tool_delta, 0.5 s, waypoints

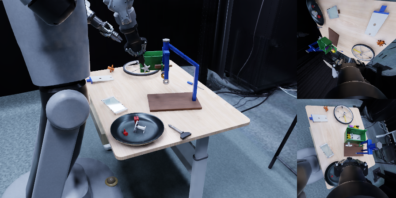R -22 404 992, 29 93 22, 95 -31 9, 0. L -154 397 1335, 79 62 -5, -37 53 76, 33. Camera 628, 0 49 87, 100 1 0

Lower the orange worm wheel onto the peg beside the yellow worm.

R500500500500500500500 L585684501516476454501
